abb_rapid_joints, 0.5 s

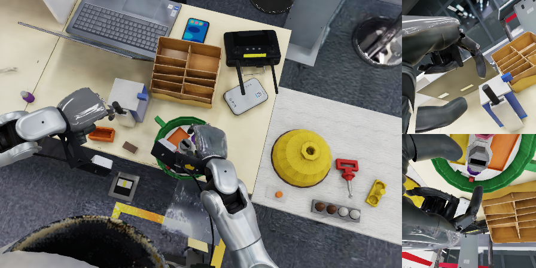R joints -13 5 36 -91 63 17 26, 368 2 155, 3 36 -93, 95 26 14, 45, tips 70 122 86, 20 168 114, 8 114 53, -11 115 52, -33 111 53. L joints -32 51 -46 -123 -46 -35 10, 344 229 226, 22 1 -98, -65 75 -13, 37, tips 48 -108 98, 14 -147 117, -6 -101 57, -21 -103 55, -45 -99 55. Camera 157 -85 1002, 28 7 -96, 26 -97 0
T_ROB_R: MoveAbsJ [-13.5,5.4,36.4,-90.9,62.6,17.0,26.2], vmax, fine, tool0;
T_ROB_R: g_MoveTo 45.3;
T_ROB_R: Set_thumb [70.1,122.2,86.0];
T_ROB_R: Set_index [20.3,168.2,114.0];
T_ROB_R: Set_middle [8.1,113.6,53.4];
T_ROB_R: Set_ring [-11.3,114.7,52.1];
T_ROB_R: Set_little [-33.5,110.8,52.5];
T_ROB_L: MoveAbsJ [-32.4,51.4,-46.0,-123.3,-46.1,-34.5,9.8], vmax, fine, tool0;
T_ROB_L: g_MoveTo 37.2;
T_ROB_L: Set_thumb [48.4,-108.3,97.7];
T_ROB_L: Set_index [14.2,-147.2,116.8];
T_ROB_L: Set_middle [-6.0,-100.7,57.4];
T_ROB_L: Set_ring [-21.1,-103.2,55.5];
T_ROB_L: Set_little [-44.7,-99.3,55.4];

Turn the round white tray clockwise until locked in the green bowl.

T_ROB_R: MoveAbsJ [-13.8,7.4,37.4,-80.7,64.9,8.2,23.4], vmax, fine, tool0;
T_ROB_R: g_MoveTo 49.7;
T_ROB_R: Set_thumb [70.0,122.3,85.9];
T_ROB_R: Set_index [20.3,167.8,114.0];
T_ROB_L: MoveAbsJ [-32.4,51.4,-46.0,-123.3,-46.2,-34.5,9.9], vmax, fine, tool0;
T_ROB_L: g_MoveTo 34.4;
T_ROB_L: Set_thumb [48.5,-108.1,97.9];
T_ROB_L: Set_index [14.2,-147.4,116.8];
